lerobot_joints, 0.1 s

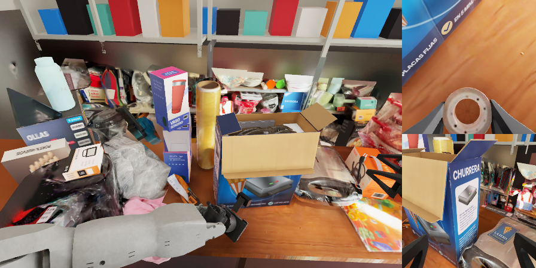R joints 5 -35 -26 104 -33 -24 55, 560 -431 316, 75 65 -7, 66 -75 0, 89. L joints 57 36 -90 -101 80 35 -27, 545 -62 43, 42 -45 -79, -73 -68 1, 45. Torso joints -82. Base. Camera 153 59 711, 82 1 -58, 1 -100 0
{"right_j1.pos": 5.1, "right_j2.pos": -35.5, "right_j3.pos": -26.3, "right_j4.pos": 104.3, "right_j5.pos": -33.1, "right_j6.pos": -24.0, "right_j7.pos": 55.2, "right_grip.pos": 99, "left_j1.pos": 57.0, "left_j2.pos": 35.7, "left_j3.pos": -89.9, "left_j4.pos": -101.4, "left_j5.pos": 80.5, "left_j6.pos": 35.2, "left_j7.pos": -26.5, "left_grip.pos": 50, "t1.pos": -81.6, "forward.pos": 0.0, "left.pos": 0.0, "turn_left.pos": 0.0}

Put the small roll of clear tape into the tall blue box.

{"right_j1.pos": 5.1, "right_j2.pos": -35.5, "right_j3.pos": -26.3, "right_j4.pos": 104.3, "right_j5.pos": -33.1, "right_j6.pos": -24.0, "right_j7.pos": 55.2, "right_grip.pos": 99, "left_j1.pos": 57.2, "left_j2.pos": 38.9, "left_j3.pos": -88.1, "left_j4.pos": -108.7, "left_j5.pos": 84.4, "left_j6.pos": 37.4, "left_j7.pos": -31.8, "left_grip.pos": 0, "t1.pos": -81.6, "forward.pos": -0.1, "left.pos": 0.0, "turn_left.pos": 0.0}
